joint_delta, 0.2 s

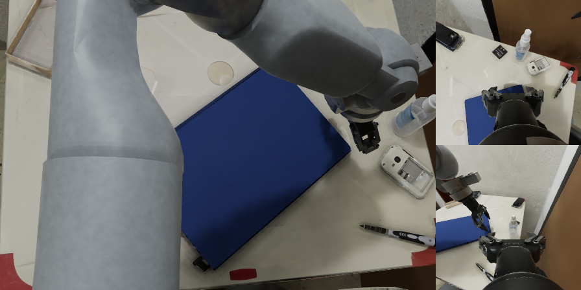R joints -121 72 70 135 21 -32 -38, 301 -329 158, 78 25 -58, 29 -96 -2, 102. L joints -30 -91 97 -90 -122 33 -18, 388 -176 61, 12 -29 -95, -93 -37 0, 94. Camera 99 195 858, 30 -16 -94, -7 -99 15

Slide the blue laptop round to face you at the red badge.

L517501489511512509496498
